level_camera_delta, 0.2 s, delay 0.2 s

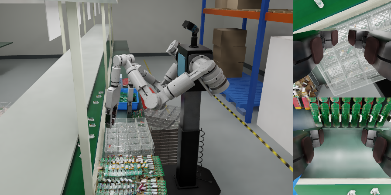R -161 938 2116, -9 100 -1, 7 -1 -100, 101. L -242 764 1549, -15 99 3, 27 1 96, 35. Camera 955, 0 34 94, 100 0 0

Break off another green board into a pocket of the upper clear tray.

R500500500500500500500 L577513775525593514499
